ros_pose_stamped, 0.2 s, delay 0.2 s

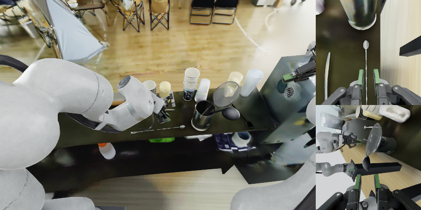R 545 -537 361, -4 88 -48, 28 -45 -85, 28. L 476 -20 139, 10 -51 -86, -98 -18 -1, 23. Camera -5 -6 868, 61 4 -79, 4 -100 -2
right_pose: {position: {x: 0.5451, y: -0.5373, z: 0.3609}, orientation: {x: -0.849, y: -0.134, z: -0.055, w: 0.508}}
right_gripper: {position: 0.0282}
left_pose: {position: {x: 0.4761, y: -0.0203, z: 0.1394}, orientation: {x: 0.738, y: -0.620, z: 0.209, w: 0.168}}
left_gripper: {position: 0.0228}

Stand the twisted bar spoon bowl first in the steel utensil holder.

right_pose: {position: {x: 0.5451, y: -0.5373, z: 0.3610}, orientation: {x: -0.849, y: -0.134, z: -0.055, w: 0.508}}
right_gripper: {position: 0.0284}
left_pose: {position: {x: 0.4715, y: 0.0340, z: 0.1093}, orientation: {x: 0.734, y: -0.628, z: 0.194, w: 0.170}}
left_gripper: {position: 0.0220}
